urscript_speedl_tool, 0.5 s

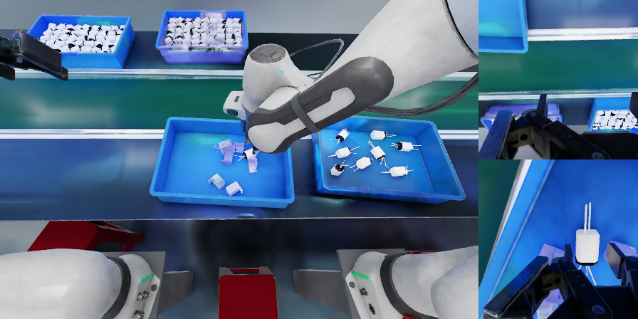R 56 599 361, -1 100 0, 44 0 -90, 42. L -351 269 305, -2 90 44, -100 -2 -2, 88. Camera 655, 2 89 46, 100 -2 0

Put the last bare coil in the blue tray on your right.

speedl(in_tool([-0.009, -0.027, 0.031, 0.00, 0.00, 0.00]), a=5) # right
rq_move(134) # right
speedl(in_tool([0.000, 0.000, 0.000, 0.00, 0.00, 0.00]), a=5) # left
rq_move(1) # left
